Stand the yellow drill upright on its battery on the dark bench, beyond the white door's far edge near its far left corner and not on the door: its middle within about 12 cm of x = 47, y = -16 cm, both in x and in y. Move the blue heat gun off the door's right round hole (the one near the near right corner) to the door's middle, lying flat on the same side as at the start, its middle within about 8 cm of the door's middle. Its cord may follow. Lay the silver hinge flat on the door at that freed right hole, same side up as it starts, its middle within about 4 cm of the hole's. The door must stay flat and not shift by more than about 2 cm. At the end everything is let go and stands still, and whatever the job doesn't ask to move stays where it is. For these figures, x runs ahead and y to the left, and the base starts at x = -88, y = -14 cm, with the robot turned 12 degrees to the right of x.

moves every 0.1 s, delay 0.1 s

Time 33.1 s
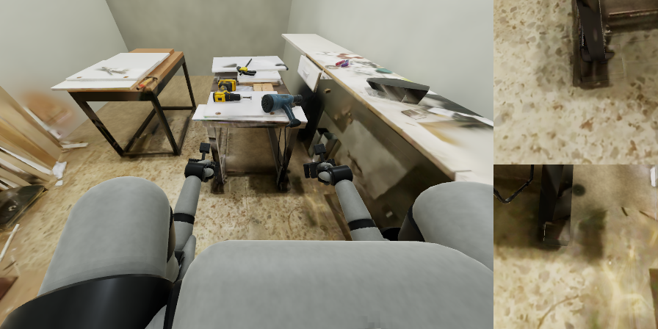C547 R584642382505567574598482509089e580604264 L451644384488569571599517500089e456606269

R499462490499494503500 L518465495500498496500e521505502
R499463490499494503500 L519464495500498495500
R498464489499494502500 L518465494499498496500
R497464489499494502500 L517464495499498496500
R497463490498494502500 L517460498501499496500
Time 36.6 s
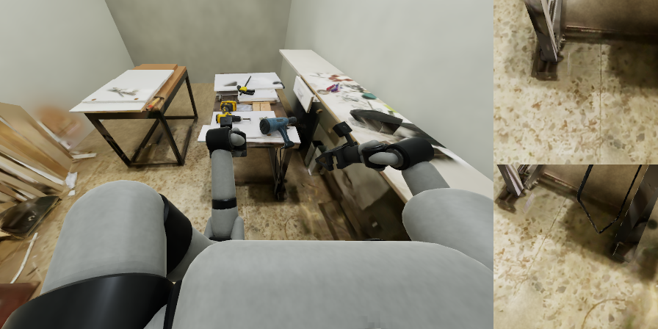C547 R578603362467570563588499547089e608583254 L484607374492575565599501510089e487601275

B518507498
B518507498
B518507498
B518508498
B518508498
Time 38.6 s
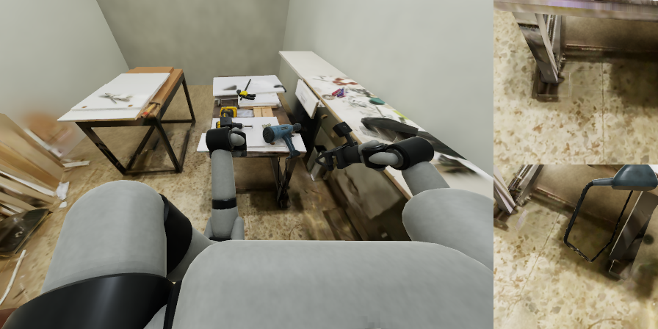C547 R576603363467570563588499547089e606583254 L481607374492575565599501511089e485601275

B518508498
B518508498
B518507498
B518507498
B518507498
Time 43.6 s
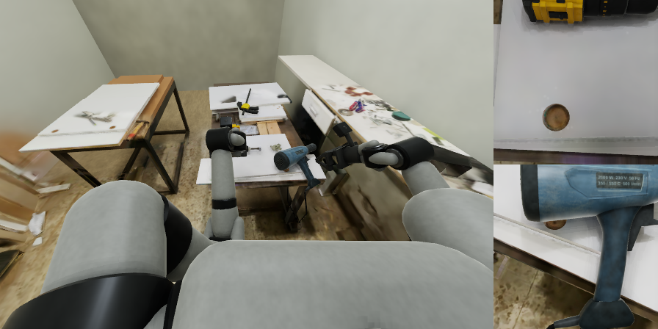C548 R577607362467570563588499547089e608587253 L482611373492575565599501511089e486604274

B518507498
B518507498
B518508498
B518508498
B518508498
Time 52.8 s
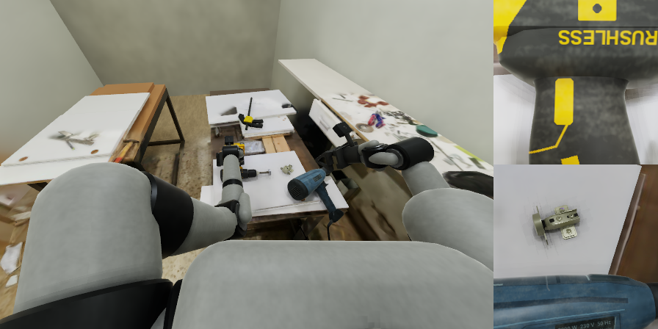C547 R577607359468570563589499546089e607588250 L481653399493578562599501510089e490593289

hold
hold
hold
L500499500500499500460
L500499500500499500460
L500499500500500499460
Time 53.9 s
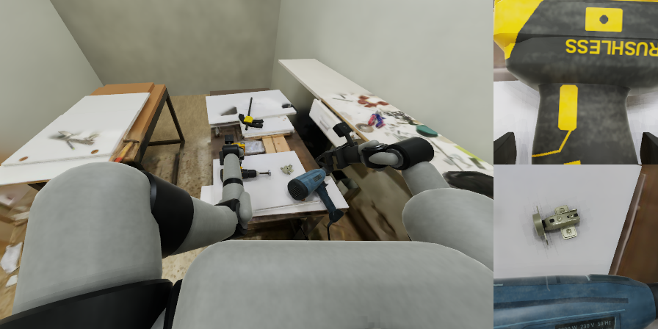C547 R577607359468570563589499546089e607588250 L481652400492577563599501511061e490593289

L502462501500504504490
L504451503499508509490
L505439512502511512490
L508434522505513514490
L509431529508514516490
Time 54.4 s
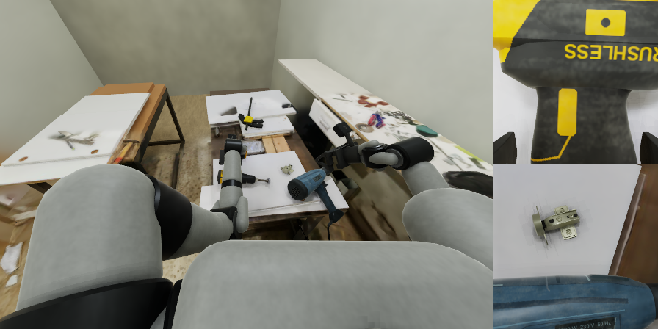C547 R577607359468570563589499546089e607588250 L482646393490584553599514495060e486595288

L509434529508515516490
L509440525506515516490
L505445522505514517490
L504447523506514517490
L504449523506514517490
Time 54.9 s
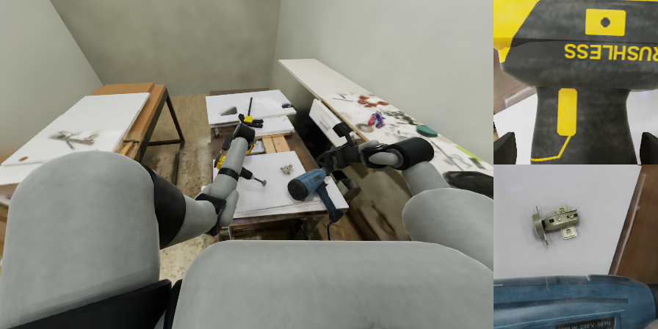C547 R577607359468570563589499546089e607588250 L487632397485582556588537470060e476589294

L503451523506514517490
L501452524506514517490
L499454524506514517490
L498455525506514517490
L498456526506515517490
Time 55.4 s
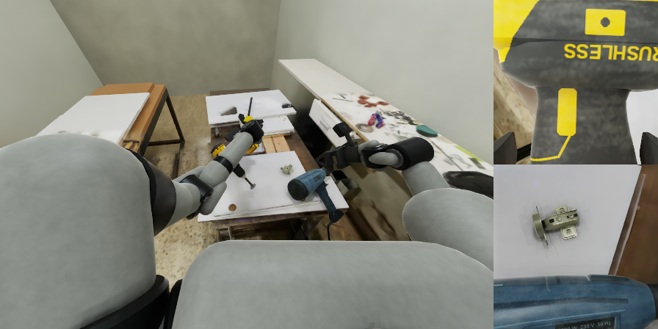C547 R577607359468570563589499546089e607588250 L489627400480580557565554447060e468579300

L497457527507515517490
L497458527507515517490
L497459527507514517490
L497460527507514517490
L498459527507515517490
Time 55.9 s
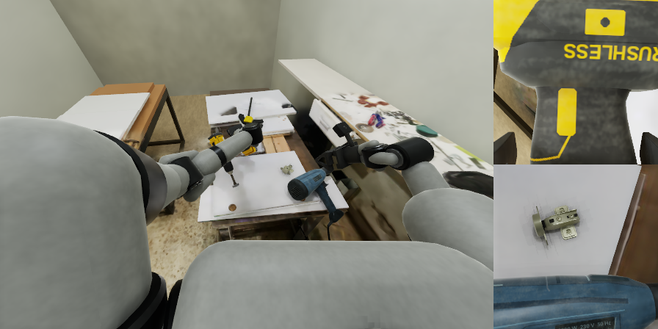C547 R577607359468570563589499546089e607588250 L488625404476577560534564431060e464569304

L499459527507515517490
L498460527507515517490
L497462526507515517490
L496463525507515517490
L496465525507514517490
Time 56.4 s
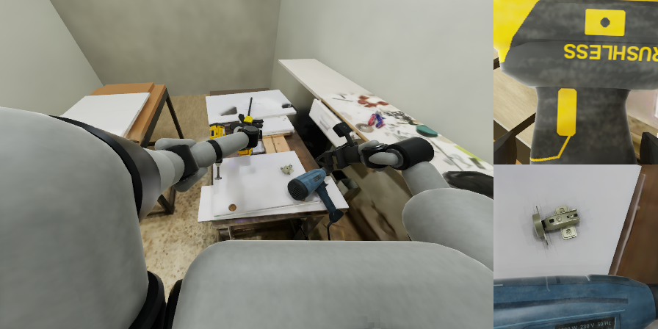C547 R577607359468570563589499546089e607588250 L487624409475573564497566425060e462561306

L495466525507514516490
L496466525507515516490
L497467524506515516490
L495468523506515516490
L493469523507515516490
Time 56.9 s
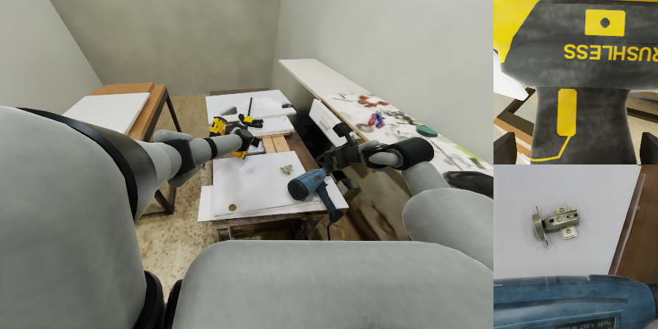C547 R577607359468570563589499546089e607588250 L485626412475569568466559427060e462558306

L493471524507515516490
L493472524507515516490
L494471524507515516490
L498470524507516516490
L499472523506516515490
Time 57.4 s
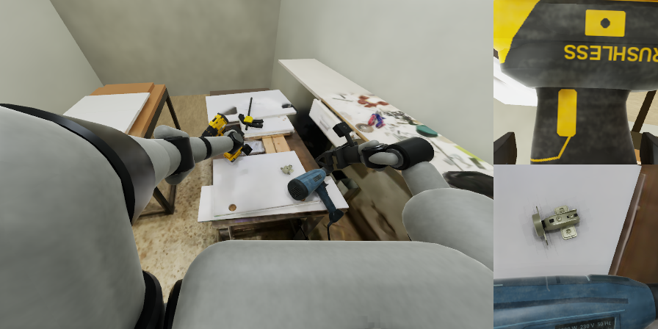C547 R577607359468570563589499546089e607588250 L479630415475564572432542440060e463556307

L499473523506516515490
L498474523506516515490
L498475522505515515490
L497475522505515515490
L498475522505514513490
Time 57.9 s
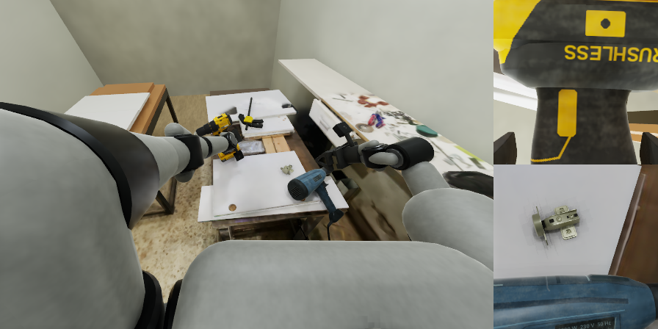C547 R577607359468570563589499546089e607588250 L477633417480562576412522459060e467555307

L501474520505512510490
L502476518505510509490
L506477518505510508490
L505477518505510508490
L504475518506510508490
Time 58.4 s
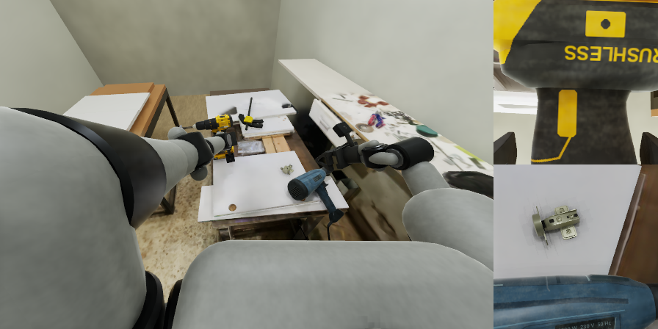C547 R577607359468570563589499546089e607588250 L473637419482561577403502476060e471558308

L504472519507508506490
L505470518507504503490
L504470516506502500490
L506470516506502500490
L506470516506502500490
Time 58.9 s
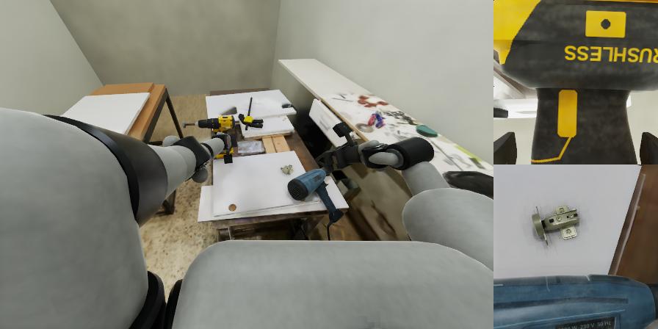C547 R577607359468570563589499546089e607588250 L473637420484560578402498482060e469560308

L506470516507501500490
L505472515506501500490
L504476513505501500490
L504484508503501500490
L503494502
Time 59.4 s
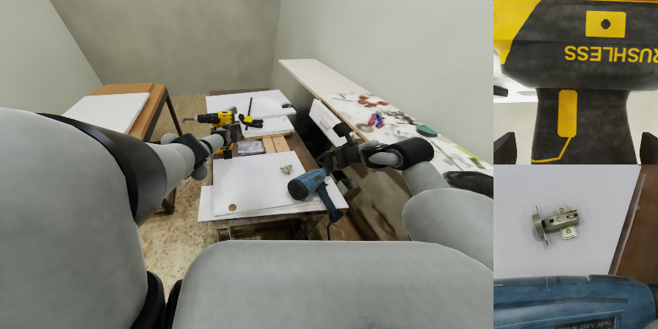C547 R577607359468570563589499546089e607588250 L474630424485556582401498483060e469559309

hold
hold
hold
hold
hold
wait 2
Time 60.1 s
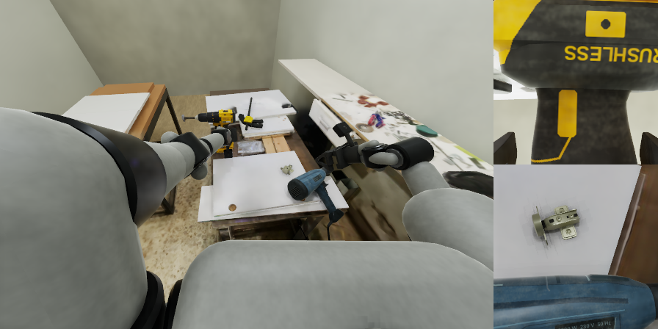C547 R577607359468570563589499546089e607589250 L474630424485556581401498483060e469560309

hold
L500512501501499499490
L501522502502499499490
L503528500502499499490
R497500501 L507529497
R497499500 L508523498
R499497500 L508514501
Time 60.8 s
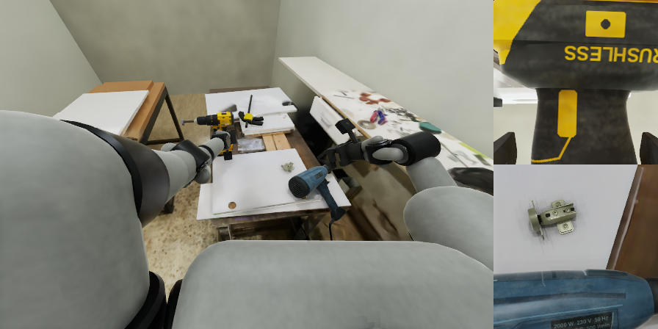C547 R580601360468571562588499547089e610584253 L473631423482555582402500479060e471560307

R501497501 L508505504
L507504503
R499497499 L506504503
R500496500 L506505502
R500498500 L505508501
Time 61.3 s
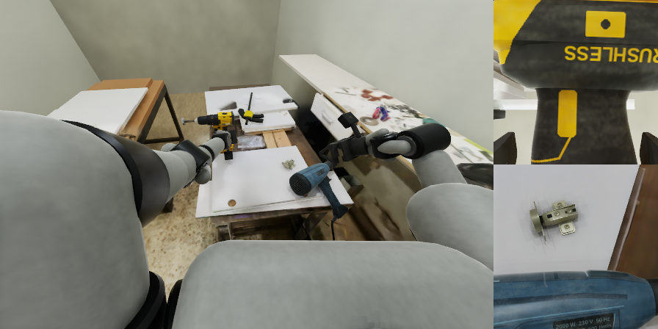C547 R574600360468571563588499547089e604588256 L469634425483554583402500480060e465565308

L504510500
L504511498
L503510497
L504510496
R500498500 L503510495
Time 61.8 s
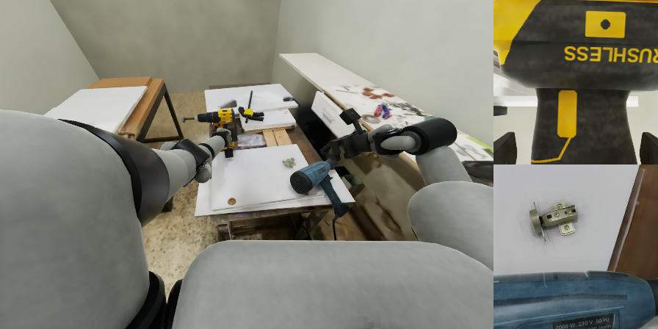C547 R575593358467571562588499547089e606583254 L470627422483552583402501480060e466560305

R500498500 L503510495
L503510495
L502509496
L502508496
L502508496
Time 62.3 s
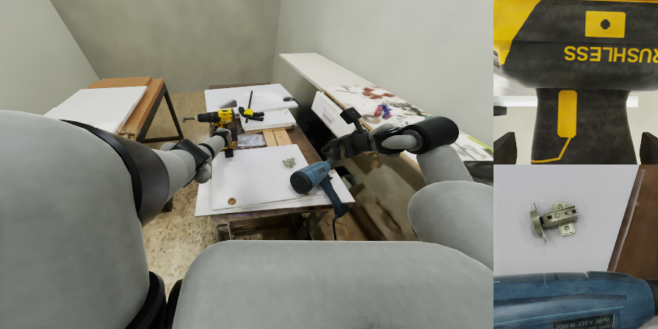C547 R575592358467571562588499547089e606582255 L470627422483553583402501480060e466560305

L501508497
L500507497
L500507497
L500507497
L499507497
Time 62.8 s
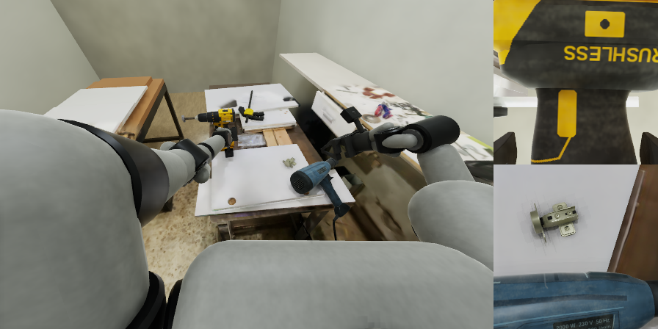C547 R572592361468571563588499547089e603582258 L468627427484553583402500480060e463560309

L499506497
L499505498
L499505498
L499503499
L500503499
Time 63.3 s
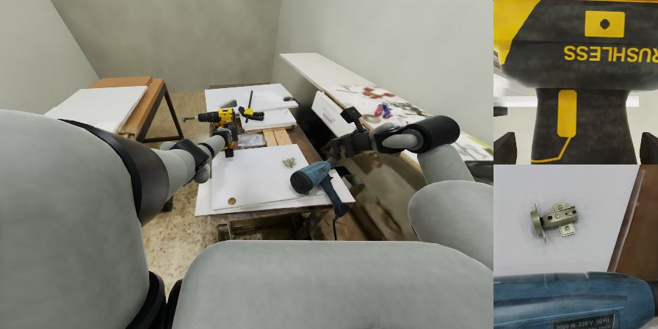C547 R572592361468571563588499547089e603582258 L468627427484553583402500480060e463560309

L499503499
L500502499
L500502499
L500502499
hold
hold
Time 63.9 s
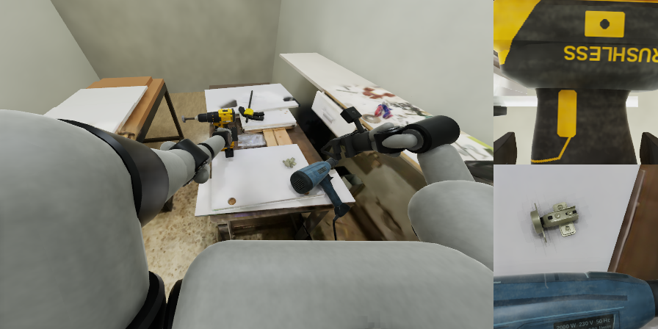C547 R572592361468571563588499547089e603582258 L468627426483552583402501480060e463560309

L499501500500500500531
L500501500500500500531
L499501500500500500528
L499501500500500500508
hold
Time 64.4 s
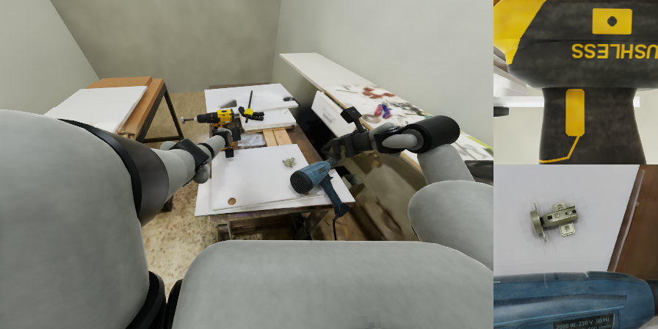C547 R572592361468571563588499547089e603583257 L468627426484553583402500480089e460559308

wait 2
R505503492 L501492488
R510505484501500501500 L503484476
R509509484 L495481476e446485485
R507514482e506498474 L490478475
R509510481501499501500e507496471 L488478475501497501500
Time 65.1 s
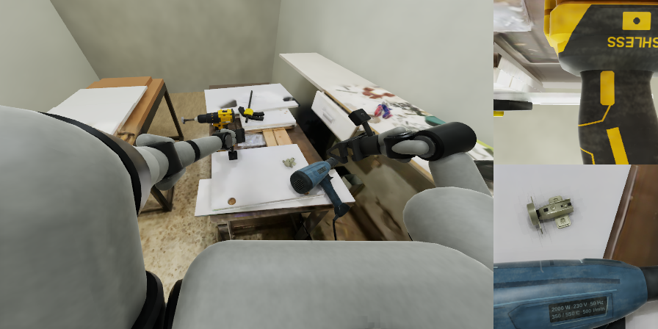C547 R575592355465569563588502547089e603584250 L473622417486554583402502482090e447555304

R512509485 L493482479
R507517484 L488482480501499498500
R504515484 L484480476501498496500
R509514485e503496477 L478481473501498497500
R506518487498501499500 L473483476501498496500
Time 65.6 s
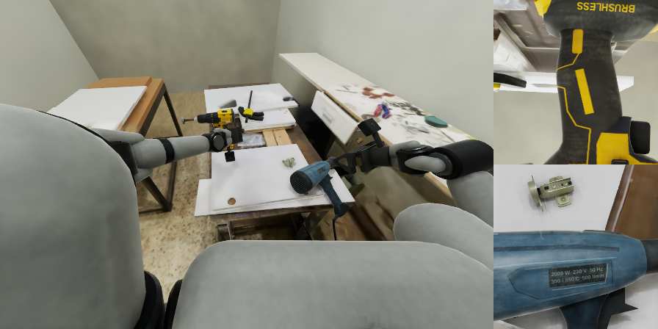C547 R580595348466568565589500546089e604583240 L470613405488553584402507482090e431547296

R506521489497501499500 L471484477500498495500
R506520490 L469483477501498494500
R506514494 L478488484501499496500
R505516495498501499500 L480489484501499496500
R505518495498502498500e506492493 L480487479500499494500
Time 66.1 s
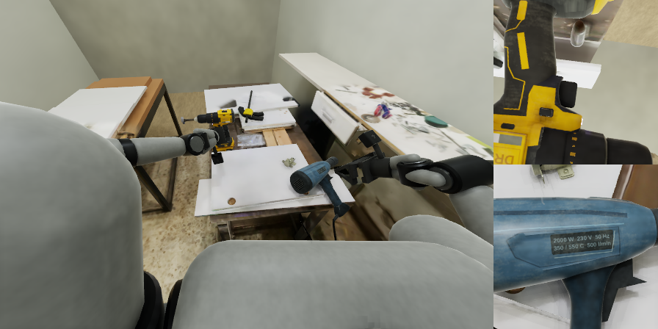C547 R582601344467570563589501546089e605582233 L458606395491554584403515480090e419539286

R505521495497502498500e506491492 L476484475501499493500
R506518495497501498500 L476488485501498496500
R506516497498501498500 L478489484500499496500
R506520497498502498500 L481487479500500494500
R506522496497502499500 L476484477501499494500
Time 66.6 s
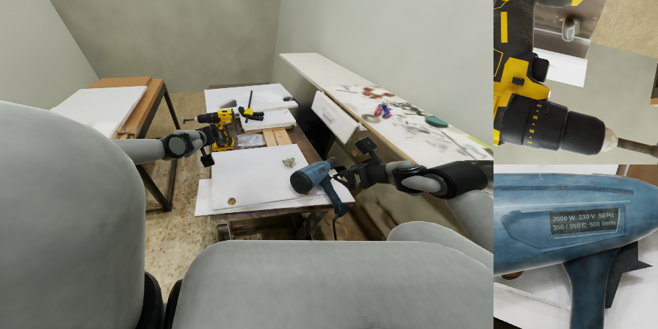C547 R582608342469572562589500545089e606580231 L451600384498554584405526481090e413531276

R506519497497502499500e505494497 L477488484501498496500
R505515498498502498500e506492498 L484490487501499497500
R504515497 L488491487501499496500
R503514497498501499500 L489492488501499496500
R504514497 L486493490
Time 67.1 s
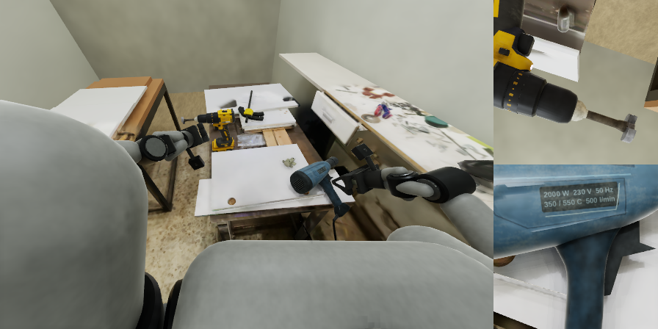C547 R583613341471574560590500544089e607578230 L443595378500554584408532480090e409525268

R504511498 L491494492500499498500
R505510499 L494495494
R504510499498501499500 L495496495501500498500
R504510499 L495496494
R504509499 L495497493
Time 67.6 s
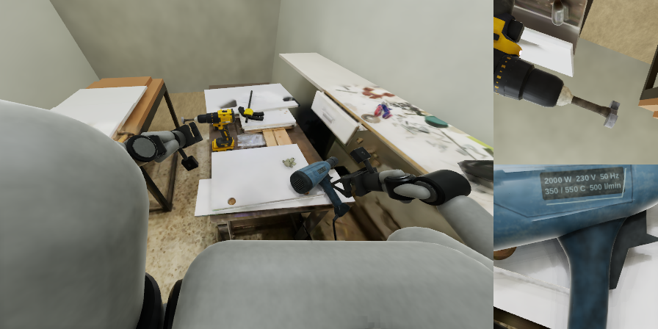C547 R583616340470575559590501544089e607578230 L439593374501553585409535479090e408522264

R505509499 L494496495500499499500
R504508499e504495500 L496497497
R504507499e504495500 L499498498
R503507498
R504503501
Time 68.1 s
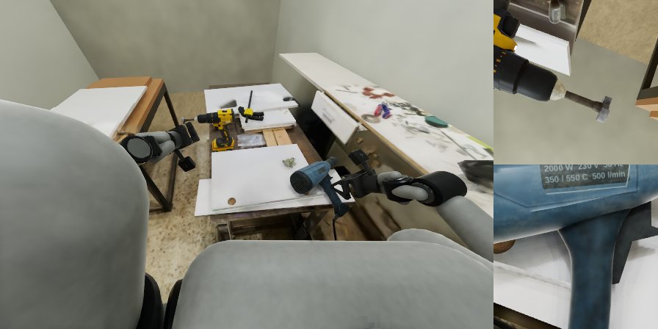C547 R583618339471576558590501544089e608577230 L437592373501553585409536479090e408520262

R504503501
R504503500
R502503500
R502503500
R501502500
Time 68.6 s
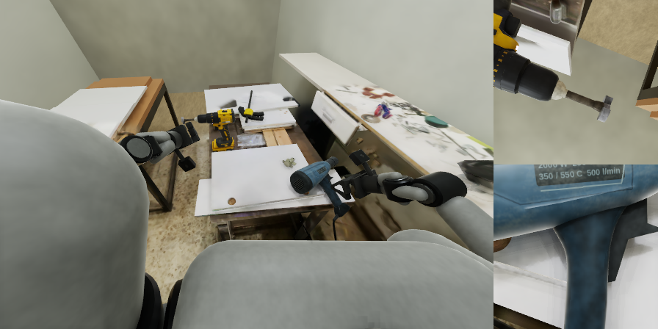C547 R584618340472576558590501543089e608576230 L437592372501553585409536479090e408520262

hold
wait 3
R499514507
R497527514500501499500
R499525511
R500514516
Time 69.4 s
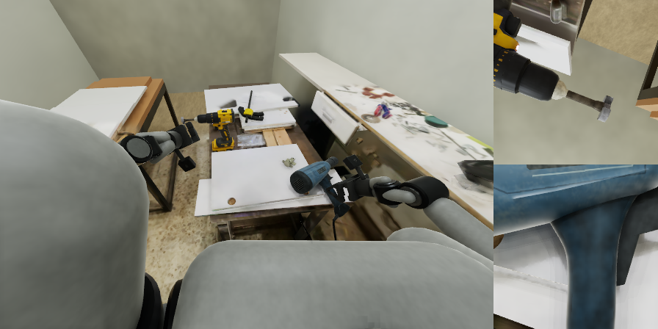C547 R582628341471578556591503542089e609576233 L437592372501553585409536479090e408520262

R501514519
R498520514
R501509511
R501503512
R499504512
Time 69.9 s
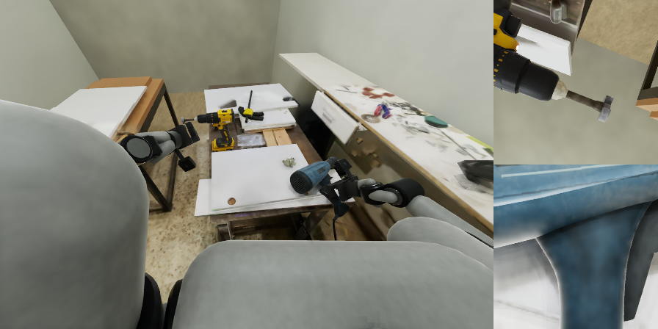C547 R582634347472577558591501542089e611574240 L437592372501553585409536479090e408520262

R498508509
R499504509
R500502510e502497510
R499503509e501497509
R500504507
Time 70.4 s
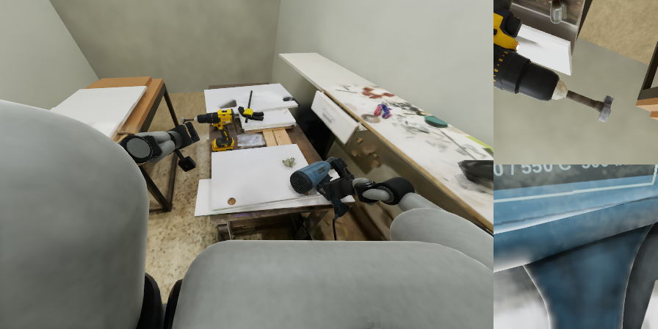C547 R580638350472577558591501542089e611574244 L437592372501553585409536479090e408520262

R500503508
R500501507
R500499505
R501498504
R501499503
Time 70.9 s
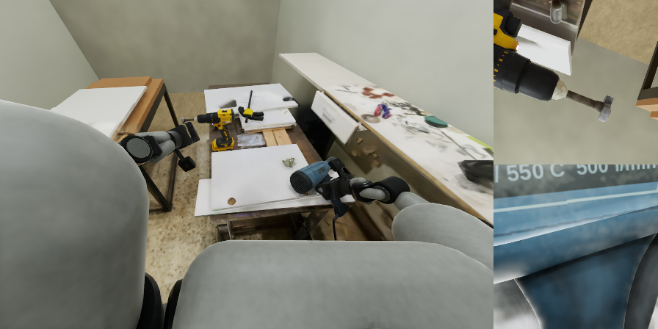C547 R580639351473577557591500542089e611573246 L437592372501553585409536479090e408520261

R501499503
R500499503
hold
hold
hold
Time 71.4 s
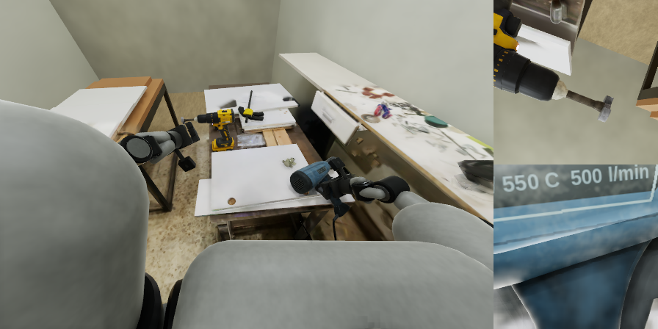C547 R580639352473577558591500542089e611574246 L437592372501553585409536479090e408520261

hold
R500501500500500501460
R500501500500500500460
R500501499500500500460
R500501499500500500460
R500501499500500500460
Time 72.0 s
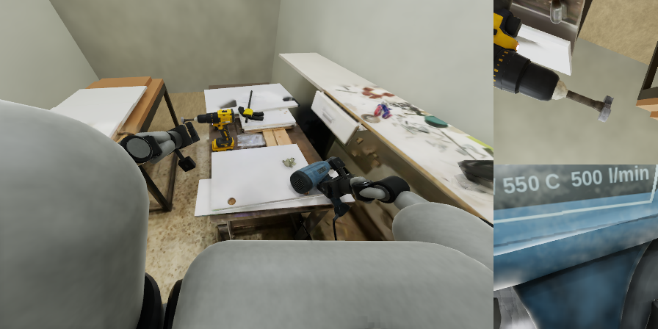C547 R580639352473577558591500542070e611573246 L437592372501553585409536479090e408520261

R499500500500500500460
R496485501499499500490
R493471502498498499490
R486461505499496498490
R481452512502495498490
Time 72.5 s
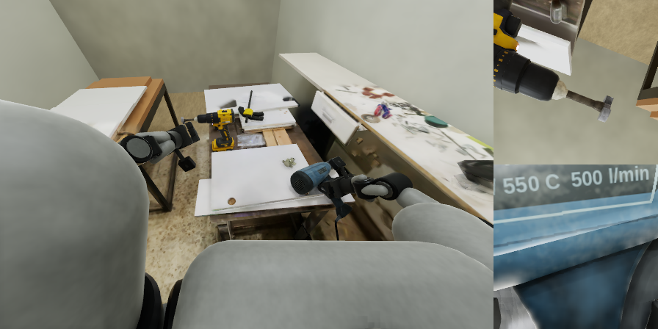C547 R579635349473581553590502543070e612572248 L437592372501553585409536479090e408520262

R474458517503495498490
R468469519503496498490
R465479517502496499490
R462482517503496499490
R465481521504496498490
